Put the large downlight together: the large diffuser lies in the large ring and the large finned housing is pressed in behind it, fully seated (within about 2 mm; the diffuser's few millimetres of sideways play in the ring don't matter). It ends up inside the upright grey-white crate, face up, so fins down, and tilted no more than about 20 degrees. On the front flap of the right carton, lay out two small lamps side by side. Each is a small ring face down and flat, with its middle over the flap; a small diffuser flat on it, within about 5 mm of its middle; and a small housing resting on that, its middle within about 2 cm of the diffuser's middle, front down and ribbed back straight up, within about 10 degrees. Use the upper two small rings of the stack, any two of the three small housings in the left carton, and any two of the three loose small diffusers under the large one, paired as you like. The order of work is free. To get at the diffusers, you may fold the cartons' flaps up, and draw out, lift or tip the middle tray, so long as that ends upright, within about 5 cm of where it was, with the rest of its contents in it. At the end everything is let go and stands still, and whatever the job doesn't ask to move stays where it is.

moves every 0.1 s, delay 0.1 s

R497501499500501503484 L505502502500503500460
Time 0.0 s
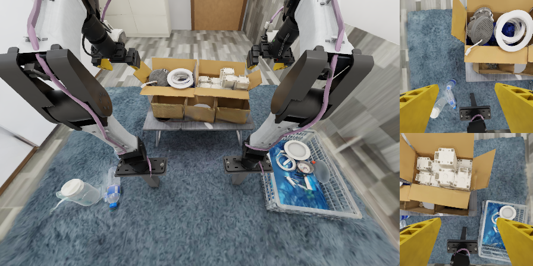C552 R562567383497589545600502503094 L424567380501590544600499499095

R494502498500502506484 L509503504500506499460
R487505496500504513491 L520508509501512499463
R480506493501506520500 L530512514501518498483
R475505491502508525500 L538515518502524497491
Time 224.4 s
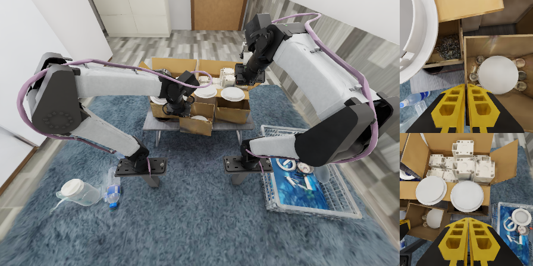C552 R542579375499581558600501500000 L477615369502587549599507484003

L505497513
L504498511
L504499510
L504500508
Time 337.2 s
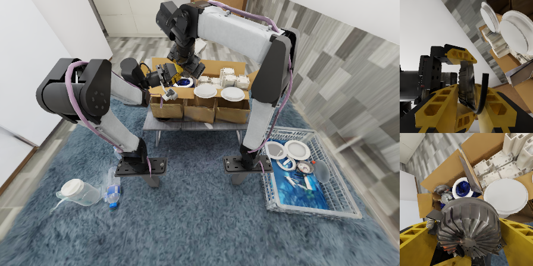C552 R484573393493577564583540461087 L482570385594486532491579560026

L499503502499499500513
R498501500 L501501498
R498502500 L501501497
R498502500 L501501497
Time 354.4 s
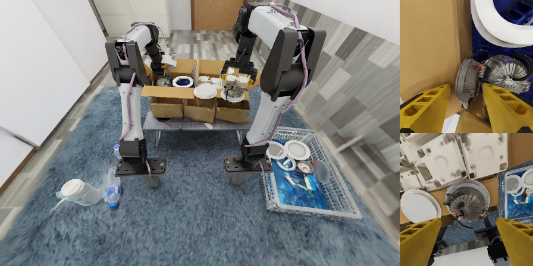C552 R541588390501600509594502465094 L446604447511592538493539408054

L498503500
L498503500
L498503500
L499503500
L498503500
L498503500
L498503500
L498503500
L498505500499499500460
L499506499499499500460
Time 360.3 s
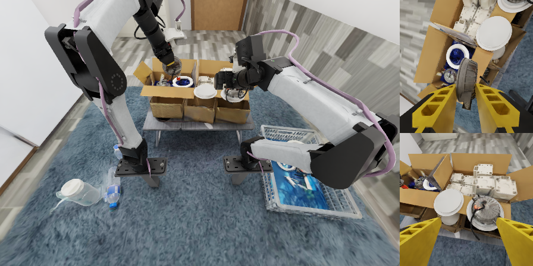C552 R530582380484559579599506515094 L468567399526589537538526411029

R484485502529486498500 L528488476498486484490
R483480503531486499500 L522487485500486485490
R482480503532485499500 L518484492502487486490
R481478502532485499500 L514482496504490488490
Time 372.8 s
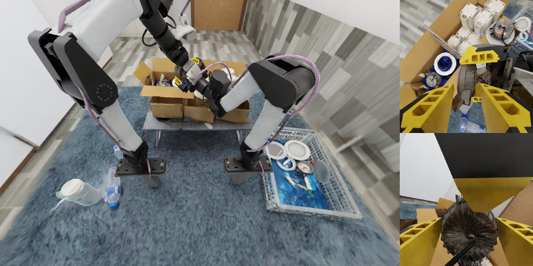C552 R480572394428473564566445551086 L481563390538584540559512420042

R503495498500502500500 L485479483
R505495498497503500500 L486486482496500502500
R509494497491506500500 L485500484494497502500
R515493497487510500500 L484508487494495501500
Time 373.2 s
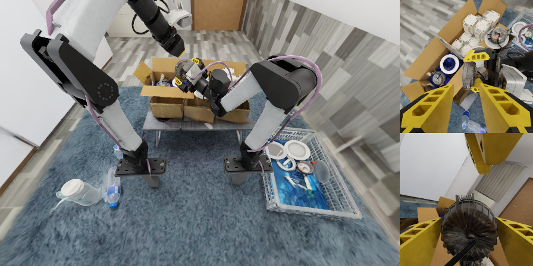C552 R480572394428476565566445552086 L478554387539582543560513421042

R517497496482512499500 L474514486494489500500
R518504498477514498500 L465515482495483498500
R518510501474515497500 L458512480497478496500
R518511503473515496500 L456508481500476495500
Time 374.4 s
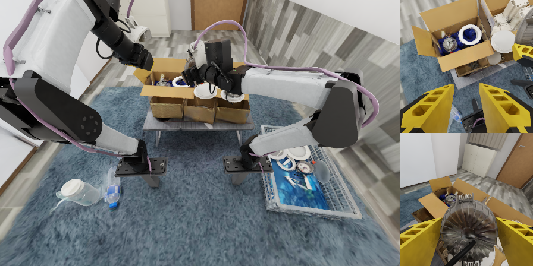C552 R493570391455529584582478552086 L447563375520583552593501463042

R518521507474515496500 L486508494499491499500
R520519507475515496500 L488508494499492499500
R521517506476515496500 L491506494499494500500
R520516505476515496500 L492506495499495500500
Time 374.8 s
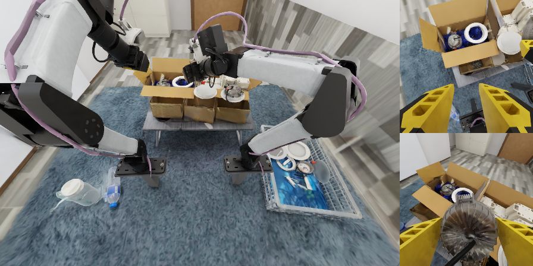C552 R496574393466551579588488546086 L443564374517583554595500470042

R519516505475514497500 L494505495499496500500
R517516503475513497500 L495506496498497500500
R517517501475513497500 L496505496499497500500
R516517500474512497500 L497505496
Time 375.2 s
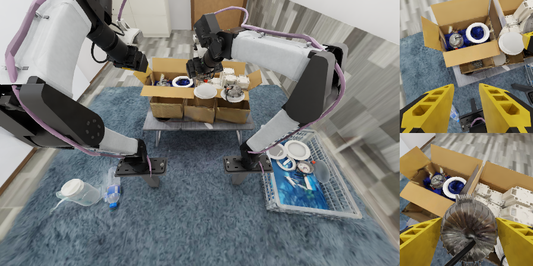C552 R501577396478569569594495534086 L442565374516583554596500471042

R515519500476511497500 L497505496
R514520500478510498500 L497505496
R511523499483506498500 L497505495
R507522499489503498500 L497505495
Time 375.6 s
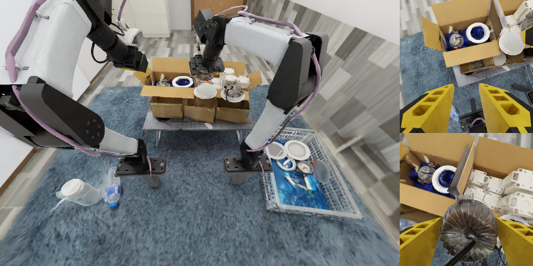C552 R504582398487583554597501523086 L442565374516583554596500472042

R504518501493501499500 L497505495
R502515502496500499500 L497505496
R502515504 L497505496
R501516504 L497504497
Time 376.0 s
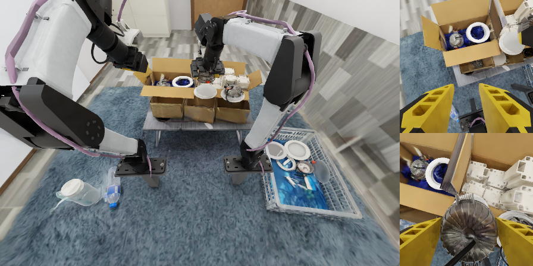C552 R506585398488586549598502521086 L442565374516583554596500472042

R501517505 L497503497
R501516505 L497503497
R501514506 L497503497
R500513506 L498503497
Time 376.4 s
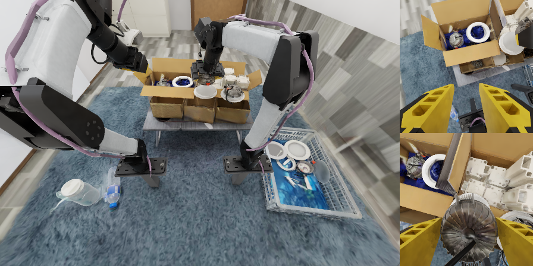C552 R506588399488587548598502520086 L442565374516583554596500472042

R500510505 L498503497
R501509504 L498503498
R501508503 L498503498
R501508503 L498503499
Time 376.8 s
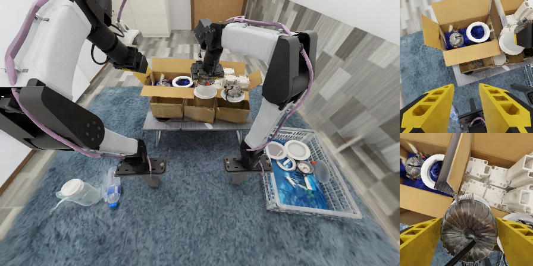C552 R506589399488587548598502520086 L442565374516583554596499473042

R501508502 L498502499
R501508502 L498501499
R501509502 L498501499
R501509502 L498502499
R501508502 L498502499
R501508502 L498501499
R501508502 L498502499
R501508502 L498501499
R501508502 L498501499
R501508502 L498502499
R501508502 L498501499
R501507502 L498502499
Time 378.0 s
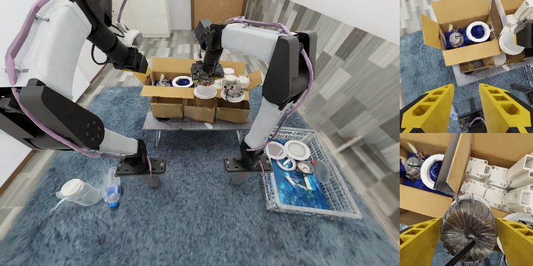C552 R506590400488587548598502520086 L442565374516583554596499473042

R501504502 L498502499
L498501499
L498501499
L498502499
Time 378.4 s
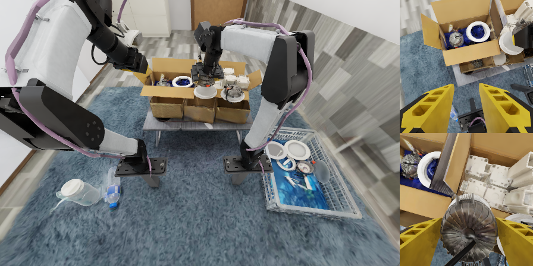C552 R506591400489588547598502520086 L442565374516583554596499473042

L498502499
L498501499
L498502499
L498502499
L498502499
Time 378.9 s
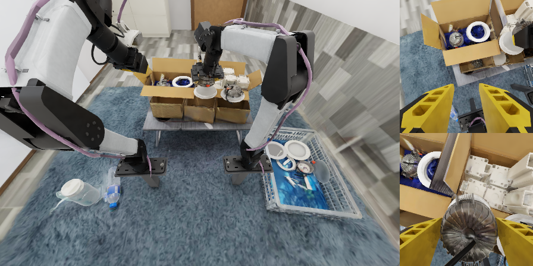C552 R506591400489587547598501521086 L442566374516583554596499473042

R500503500 L498502499
R500507501 L498502499
R501512501 L498501499
R502515501501501500500 L498500499
R501512501
R500508501
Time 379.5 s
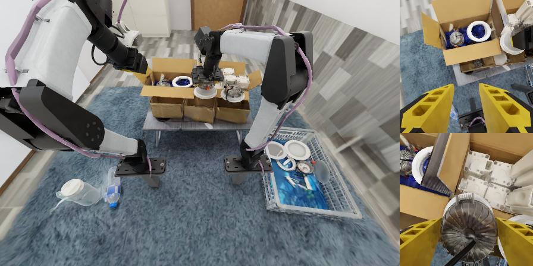C552 R506595400490588546598501521087 L441566373515583554596500473042

R499504502
R500503502
R500504501
R500503501
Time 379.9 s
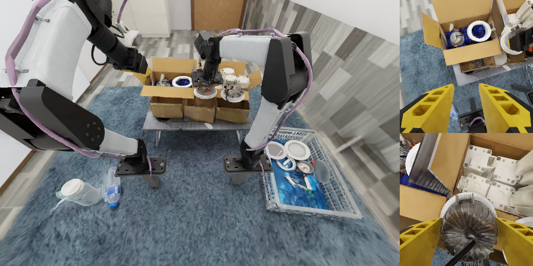C552 R506599400489588547598501521087 L441566373515583554596500474042

R500502501
R501501500
hold
R501498500
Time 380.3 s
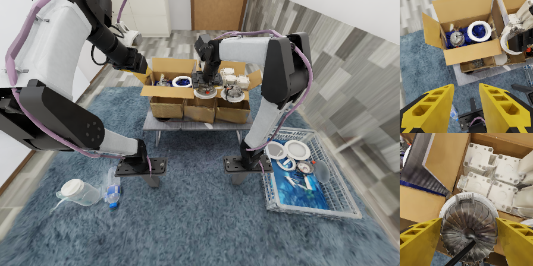C552 R506600400489588547598501521087 L441566373515583554597500474042

R501497500
R501496500
R501497500
R501497499
R501497499
R502497499
R502497499
R502497499
R501497499
R501497499
R501497499
R502497499
R502497499
R501497499
R501496500
R501496500
R501496500
R501496500
R501496500
R501496500
R501496500
R501496500
R501497500
R501497500
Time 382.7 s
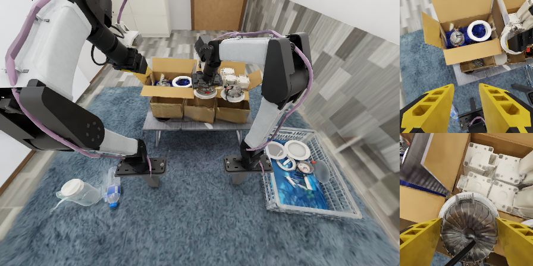C552 R506600400489587547598501521087 L441566373515583554597500474042

hold
hold
hold
R501500500500500499514
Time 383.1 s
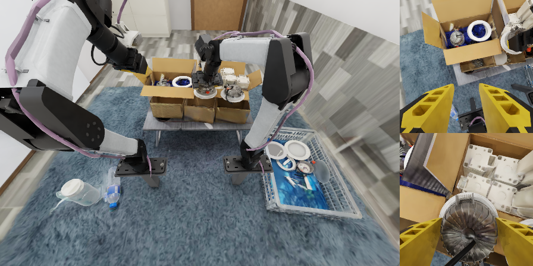C552 R506600400489587548598501521087 L441566373515583554597500474042

R501500500500500500509
R500500500500500500507
hold
hold
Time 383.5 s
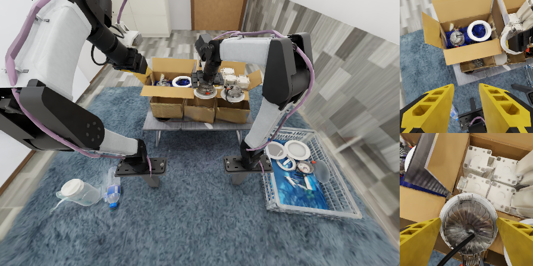C552 R506599401489587549598501521094 L441566373515583554597500474042

R500502499
R500502499
R500502499
R500499499
R500497499
R500492499
R500487499
R500478498
R500472497
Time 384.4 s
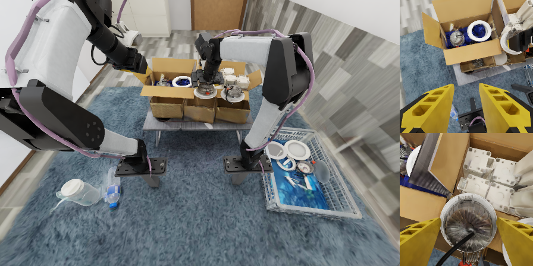C552 R506598401489587549598501521094 L441566373515583554597500474042

R501474495
R501478493
R507483488498501498500
R512485484499503498500
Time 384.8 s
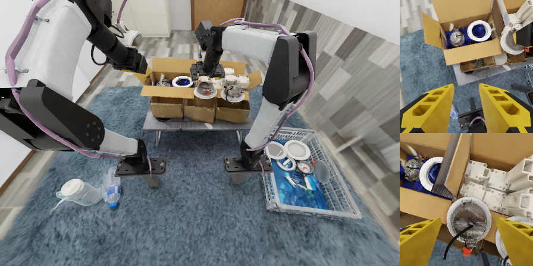C552 R506589401488586550598502520094 L441566373515583554597500474042

R524477474500507499500
R533468466502510500500
R536468463502511499500
R536473463500512498500
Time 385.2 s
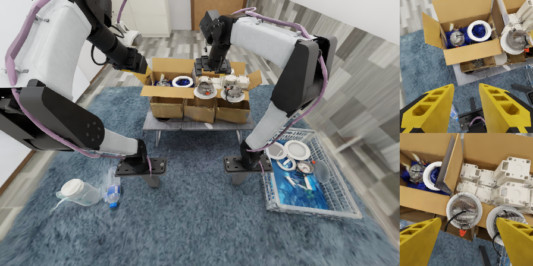C552 R512579394490583555599502515094 L441566373515583554597500474042

R531486470498510497500
R525492476496509497500
R519494482497507497500
R516493486498506498500
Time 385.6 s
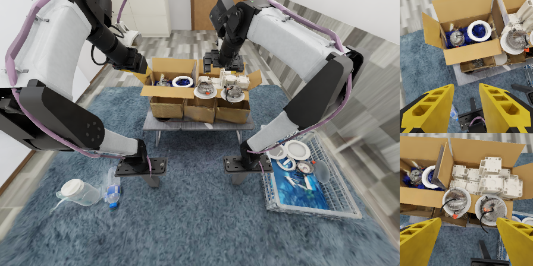C552 R520572385495582557600502506094 L441566373515583554597500474042

R513493490499505498500
R510493492499504499500
R508494494499503499500
R507495495499503499500
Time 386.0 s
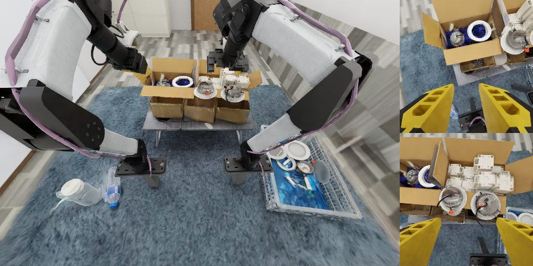C552 R524570382498582557600501502094 L441566373515583554597500474042

R505497497
R504497498
R503498499
R502498499
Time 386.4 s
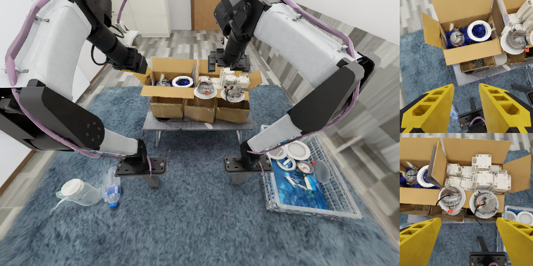C552 R525570381499582557600501501094 L441566373515583554597500474042

R502498499
R502498499
R502498499
R502498499
R502498499
R502498500
hold
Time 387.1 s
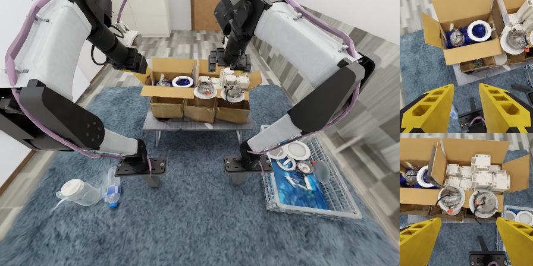C552 R525569381499582557600501500094 L441566373515583554597500474042

hold
hold
R500502501
R499502501
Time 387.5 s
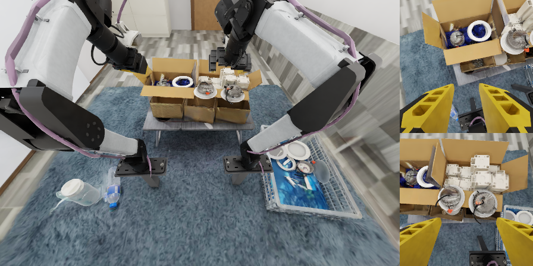C552 R525569381499582557600501500094 L441566373515583554597500474042

hold
R499502501
R499502501
R499502501
R499502501
R499502501
R499502501
R499502501
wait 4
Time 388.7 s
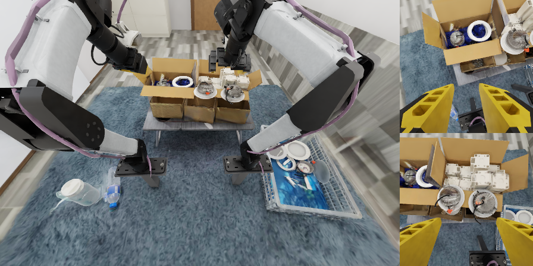C552 R525569381500582557600500500094 L441566373515583554597500474042

hold
hold
hold
hold
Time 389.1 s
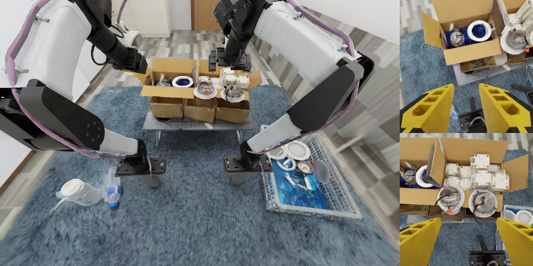C552 R525569381500582557600500500094 L441566373515583554597500474042

hold
hold
hold
hold
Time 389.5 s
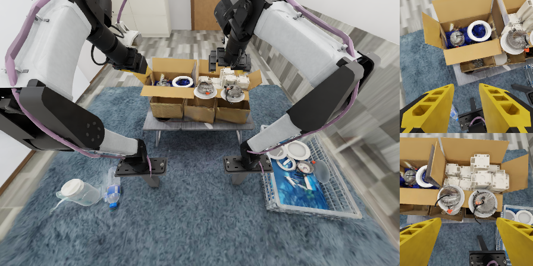C552 R525569381500582557600500500094 L441566373515583554597500474042

hold
hold
hold
hold
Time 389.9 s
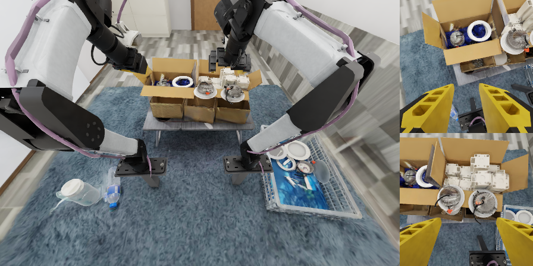C552 R525569381500582557600500500094 L441566373515583554597500474042

done
